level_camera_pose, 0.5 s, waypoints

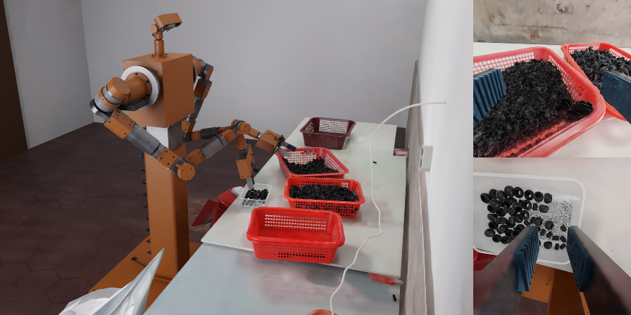R 65 810 1874, 23 97 8, -13 11 -99, 25. L 264 738 2105, 88 36 -32, -33 -2 -94, 88. Camera 916, 0 34 94, 100 0 0
R516702719523597508487511401025 L566684776588536468467498406088

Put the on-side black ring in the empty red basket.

R511717725519598506485509402024
